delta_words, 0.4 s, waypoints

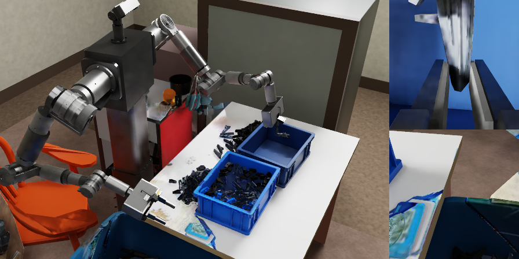R -103 1178 1157, 88 33 -33, -35 0 -94, 80. L 396 1184 1708, 22 97 -7, -53 6 -85, 10. Camera 1332, 0 56 83, 100 0 0

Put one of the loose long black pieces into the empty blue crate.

R right 1 up 2 near 1 L right 35 down 88 near 19 tipnear 3 cw 2 tipright 1 close 10
